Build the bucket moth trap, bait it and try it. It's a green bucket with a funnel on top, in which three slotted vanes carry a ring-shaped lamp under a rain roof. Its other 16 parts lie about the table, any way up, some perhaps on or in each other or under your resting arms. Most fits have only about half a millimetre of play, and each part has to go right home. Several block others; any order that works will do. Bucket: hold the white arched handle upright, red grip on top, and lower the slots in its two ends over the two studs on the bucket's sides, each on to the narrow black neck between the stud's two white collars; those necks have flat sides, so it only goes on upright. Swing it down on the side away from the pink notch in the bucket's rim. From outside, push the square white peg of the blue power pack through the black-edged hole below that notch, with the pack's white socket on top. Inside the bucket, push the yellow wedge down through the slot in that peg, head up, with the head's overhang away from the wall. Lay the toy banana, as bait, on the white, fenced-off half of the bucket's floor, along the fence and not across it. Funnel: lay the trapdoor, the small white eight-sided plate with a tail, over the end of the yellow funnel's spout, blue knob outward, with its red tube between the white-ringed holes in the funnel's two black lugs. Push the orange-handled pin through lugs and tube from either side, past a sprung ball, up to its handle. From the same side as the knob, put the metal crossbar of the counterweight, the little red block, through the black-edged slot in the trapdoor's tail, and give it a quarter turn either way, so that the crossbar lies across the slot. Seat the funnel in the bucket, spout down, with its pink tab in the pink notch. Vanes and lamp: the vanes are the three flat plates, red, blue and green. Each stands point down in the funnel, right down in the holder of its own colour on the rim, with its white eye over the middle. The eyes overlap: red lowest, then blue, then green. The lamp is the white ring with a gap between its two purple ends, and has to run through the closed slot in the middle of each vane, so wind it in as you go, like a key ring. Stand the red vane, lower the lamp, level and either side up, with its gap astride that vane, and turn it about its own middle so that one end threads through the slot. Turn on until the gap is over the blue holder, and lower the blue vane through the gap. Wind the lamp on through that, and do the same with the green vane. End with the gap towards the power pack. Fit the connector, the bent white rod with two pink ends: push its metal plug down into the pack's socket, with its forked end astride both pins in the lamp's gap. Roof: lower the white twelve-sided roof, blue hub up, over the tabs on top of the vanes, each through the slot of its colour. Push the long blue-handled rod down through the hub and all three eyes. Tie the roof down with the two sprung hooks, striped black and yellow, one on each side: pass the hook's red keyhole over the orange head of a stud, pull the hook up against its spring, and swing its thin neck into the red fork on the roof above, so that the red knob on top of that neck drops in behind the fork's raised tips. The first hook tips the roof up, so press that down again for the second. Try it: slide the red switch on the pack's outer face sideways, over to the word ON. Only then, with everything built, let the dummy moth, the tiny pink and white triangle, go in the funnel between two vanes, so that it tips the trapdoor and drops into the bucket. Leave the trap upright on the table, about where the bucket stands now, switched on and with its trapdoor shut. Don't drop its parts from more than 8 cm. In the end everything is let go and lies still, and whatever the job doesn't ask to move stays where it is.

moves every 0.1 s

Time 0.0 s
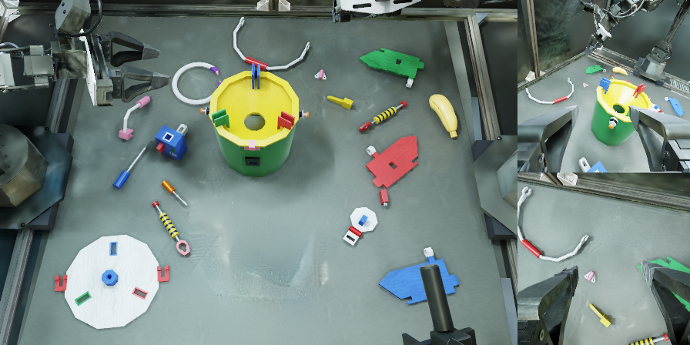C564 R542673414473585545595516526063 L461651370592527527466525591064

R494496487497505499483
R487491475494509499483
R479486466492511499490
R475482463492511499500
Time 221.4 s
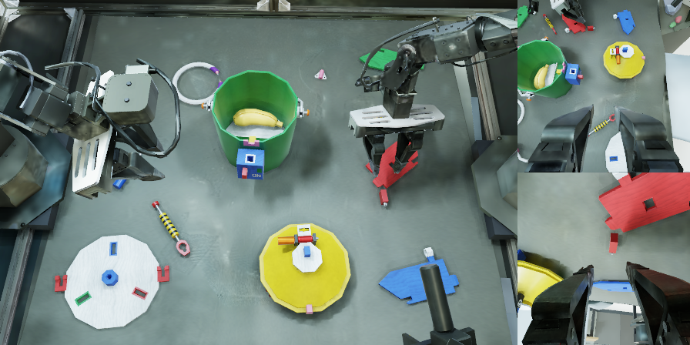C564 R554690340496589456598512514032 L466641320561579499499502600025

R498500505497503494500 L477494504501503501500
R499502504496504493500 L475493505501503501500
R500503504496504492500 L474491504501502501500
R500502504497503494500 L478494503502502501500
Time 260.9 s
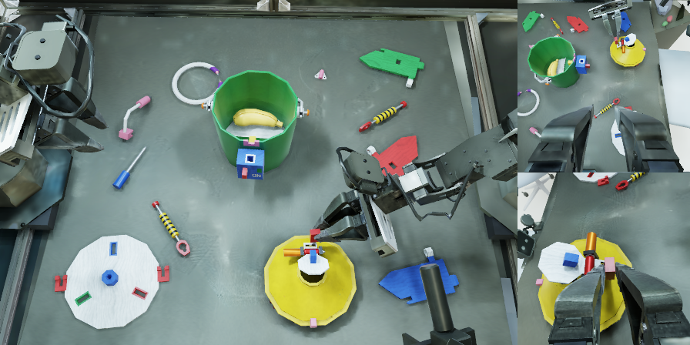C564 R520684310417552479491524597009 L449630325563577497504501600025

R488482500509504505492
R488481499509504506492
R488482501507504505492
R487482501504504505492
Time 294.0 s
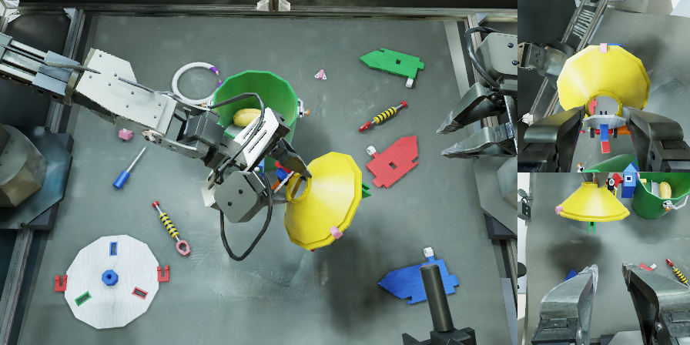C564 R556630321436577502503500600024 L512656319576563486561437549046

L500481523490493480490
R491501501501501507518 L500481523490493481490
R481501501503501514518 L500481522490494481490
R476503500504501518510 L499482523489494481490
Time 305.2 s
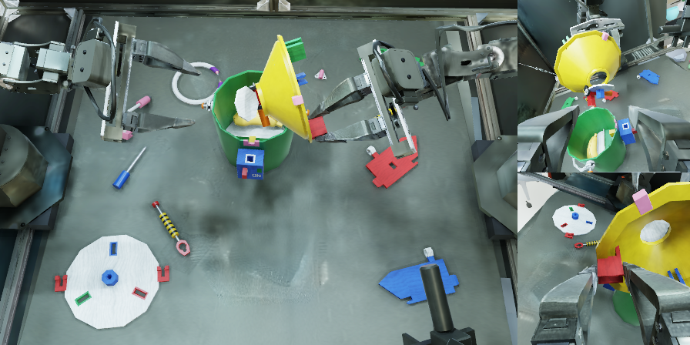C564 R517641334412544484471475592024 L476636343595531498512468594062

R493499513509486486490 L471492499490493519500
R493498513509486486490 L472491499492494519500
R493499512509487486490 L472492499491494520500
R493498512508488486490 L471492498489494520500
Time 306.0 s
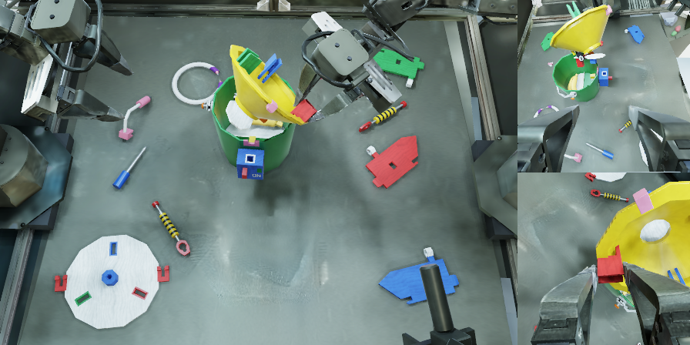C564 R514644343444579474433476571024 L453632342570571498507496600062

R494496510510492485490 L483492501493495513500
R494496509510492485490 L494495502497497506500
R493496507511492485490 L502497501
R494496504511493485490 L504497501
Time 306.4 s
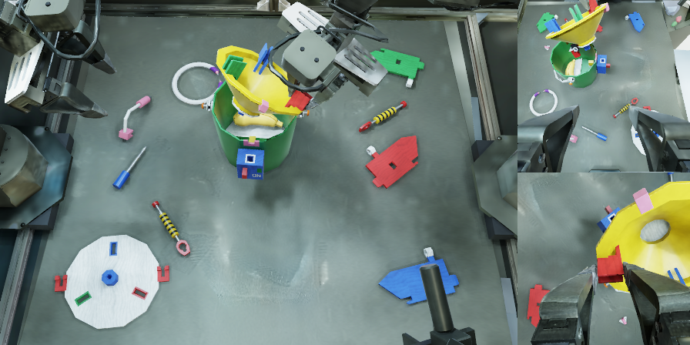C564 R513645348465592482423482561024 L449631342564576497504501600062

R494496505512494485490 L504497501
R494495505512495485490 L505497501
R494495505512497485490 L503498501
R495495506513498485490 L502499500
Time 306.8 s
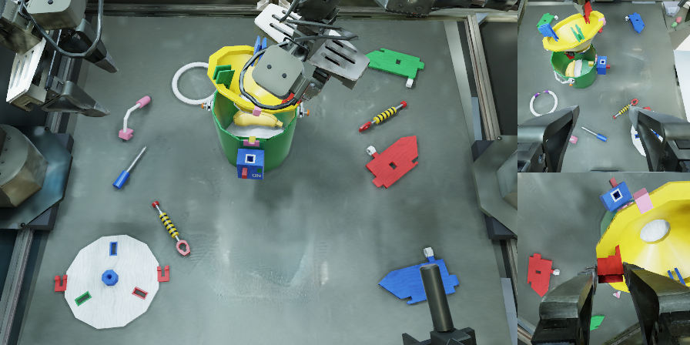C564 R512646352486599495417491555024 L450630342564577497504501600062

R495496506514499485490
R495495505514500486490
R495497505514503486490
R495499505514504487490
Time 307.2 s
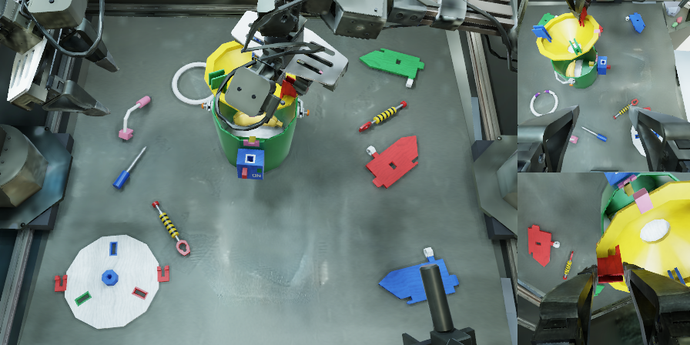C564 R511647355507599512417499555024 L450630342564577497504501600062

R497502502510503491490
R498503499506502496490
R498502498503501499490
R498500497502501500490
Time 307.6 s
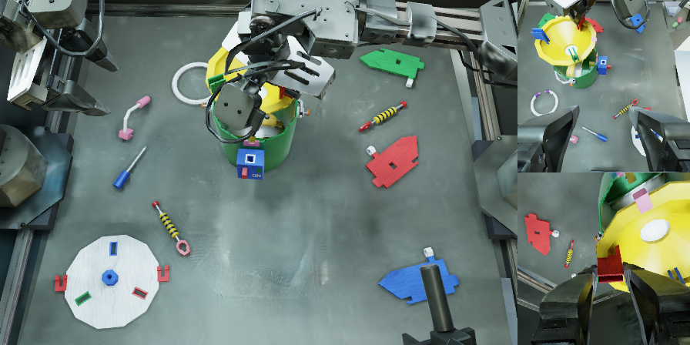C564 R510650357516597519418502558024 L450630342564577497504500600062

R499501496
R498501495
R499502495
R500501494
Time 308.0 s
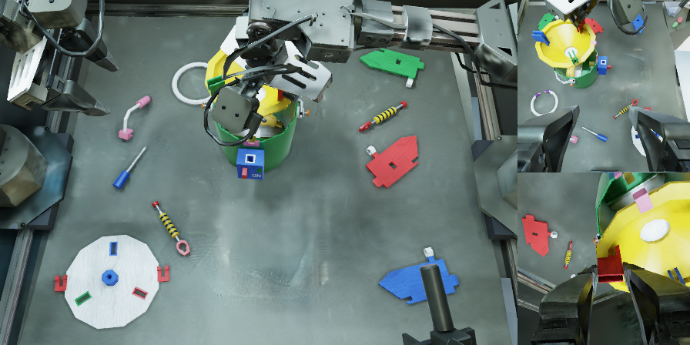C564 R510651357516597520419501558024 L450630342564577497504500600062

R500499494
R500497494
R501496494
R501496495
R500496495
R500496495
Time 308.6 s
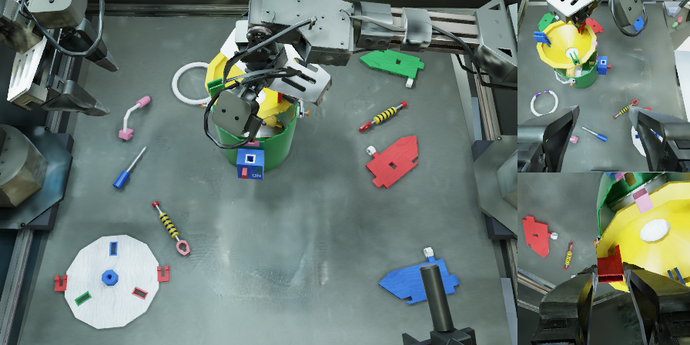C564 R510652356516597520419501558024 L450630342564577497504500600062

R501496496
R501495498
R500496500
R500497500
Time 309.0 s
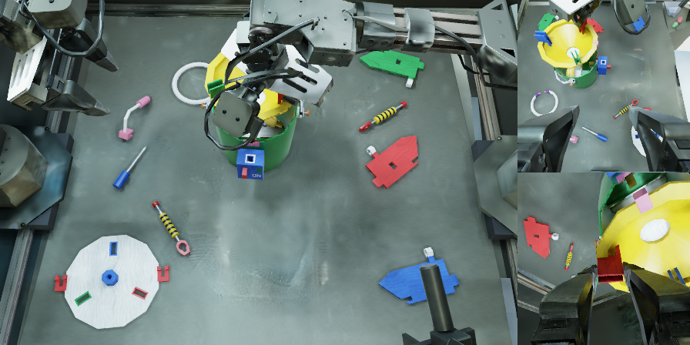C564 R510652356515597520419501558024 L450630342564577497504500600062

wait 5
R500502500
R500506500
R500508501501500500490
R500509501
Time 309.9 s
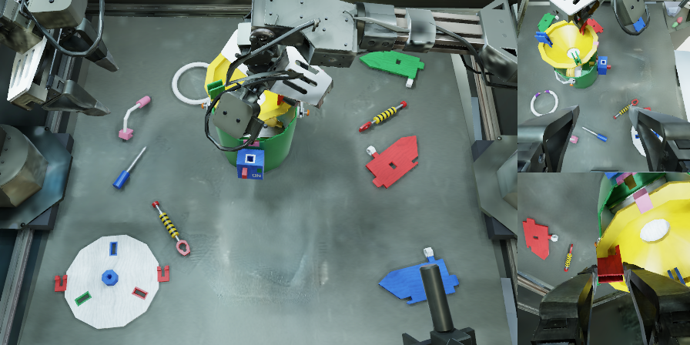C564 R510652356515597520419500558024 L450630342564577497504500600062

R500514501
R501520500
R501522500
R501519500
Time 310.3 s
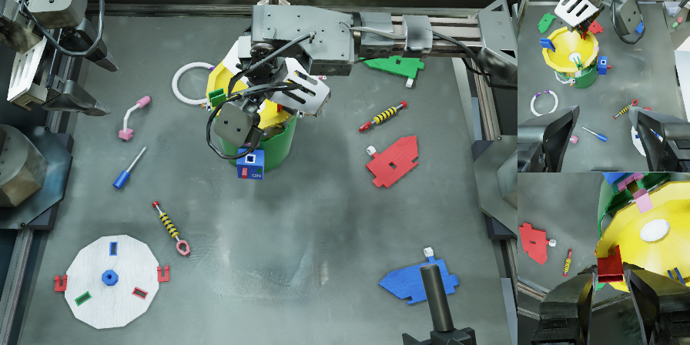C564 R510658356515597520419500558024 L450630342564577497504500600062

R500516500
R501510500
R501509500
R501510500
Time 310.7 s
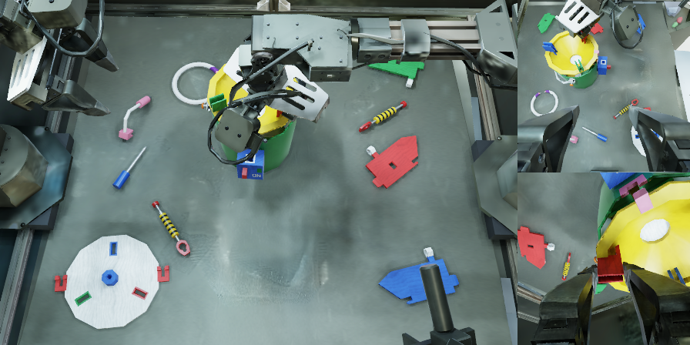C564 R510662356515597520418500558024 L450630342564577497504500600062

R501510501
R501510500
R501509500
R501509500
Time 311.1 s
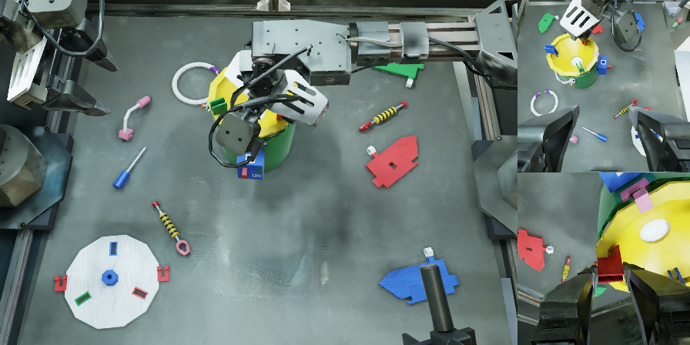C564 R510664356514597520418500558024 L450630342564577497504500600062

R501507500
R501506501
R501504501
R501503500
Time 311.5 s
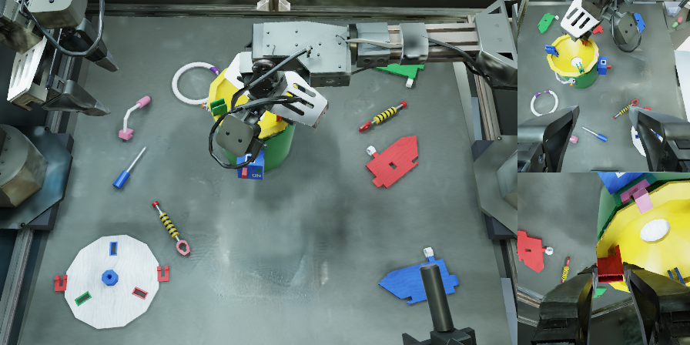C564 R510665356514597520418500558024 L450630342564577497504500600062

R501504501
R501504501
R501503500
R501502500
R500502501
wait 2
R500502501
R500503501
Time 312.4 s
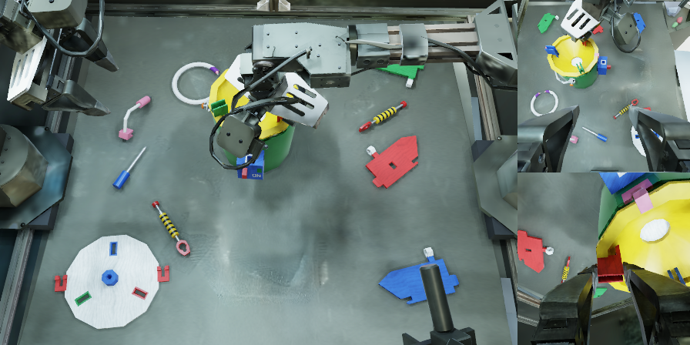C564 R510665356515597521418500558024 L450630342564577497504500600062

R500503501
R500503501
R500503501
R500504500
R500503501
R501503501
R500503501
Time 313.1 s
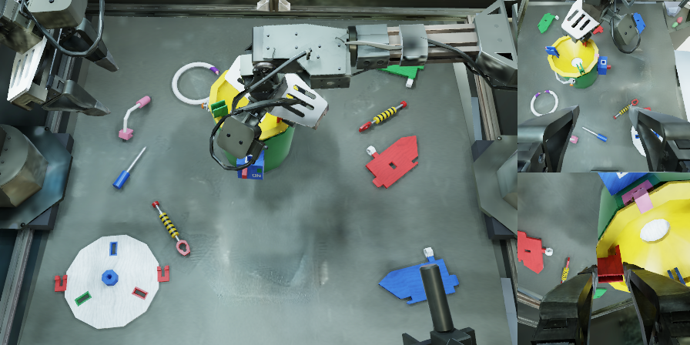C564 R510666356514597521418500558024 L450630342564577497504500600062

R501504501
R501504500
R500503501
R500502501
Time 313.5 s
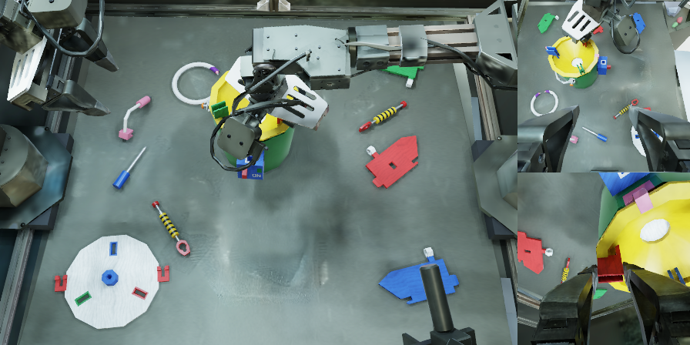C564 R510667356515597521418500558024 L450630342564577497504500600062

R500502501
R500503501
R500503501
R500502500
R500502501
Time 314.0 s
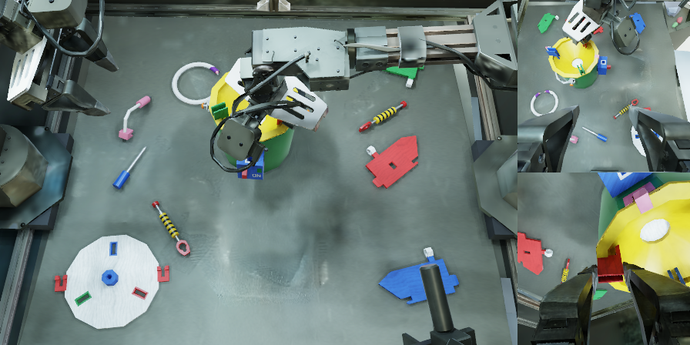C564 R510667356515597521418500558024 L450630342564577497504500600062

R500503501
R500504501
R500504500
R500504501
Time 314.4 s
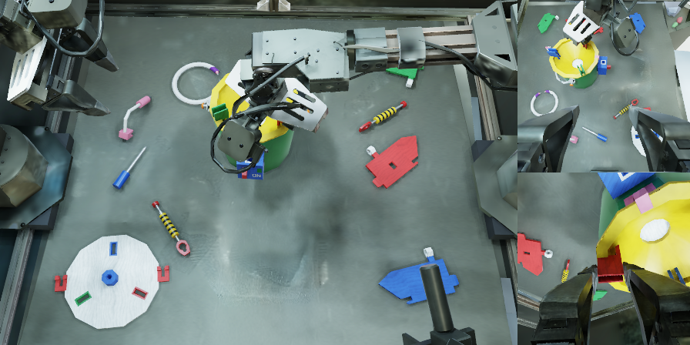C564 R510668356515597521418500558024 L450630342564577497504500600062

R500504501
R500505500
R500503501
R500502501
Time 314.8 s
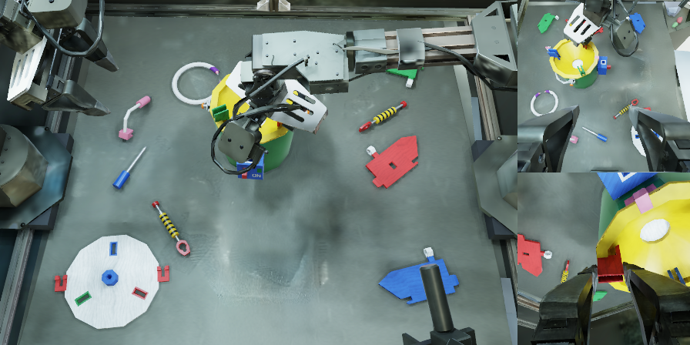C564 R510669356515597521418500558024 L450630342564577497504500600062

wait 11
R499500500500500500515
R500501500500500500515
R500501500500500500512
hold
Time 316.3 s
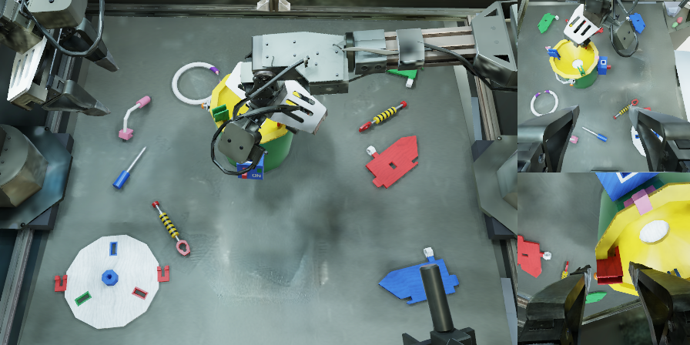C564 R510669356514597521418500558037 L450630342564577497504500600062

hold
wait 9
R498488498
R497476495
R500473495500496501500
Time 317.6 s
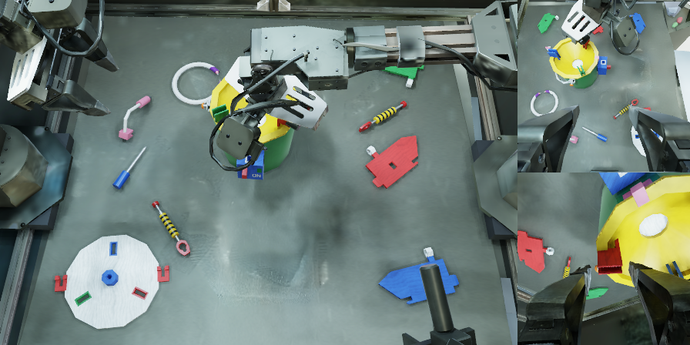C564 R510666356516597521419501558037 L450630342564577497504500600062

R505477493501491501500
R512482494501484502495
R520485494501480502495
R525492496501478502500
